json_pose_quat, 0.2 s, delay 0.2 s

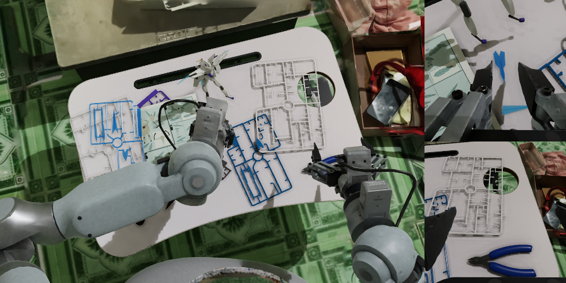R 413 -209 137, 79 12 -60, 16 -99 2, 92. L 474 36 35, 56 -10 -83, -16 -99 1, 25. Camera 124 25 1207, 25 2 -97, 7 -100 0
{"right": {"position": [0.413, -0.209, 0.137], "rotation": [0.030, -0.890, -0.077, -0.448], "gripper": 0.092}, "left": {"position": [0.474, 0.036, 0.035], "rotation": [0.029, 0.952, -0.077, 0.294], "gripper": 0.025}}

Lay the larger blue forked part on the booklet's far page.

{"left": {"position": [0.481, 0.037, 0.029], "rotation": [0.027, 0.952, -0.079, 0.295], "gripper": 0.024}}
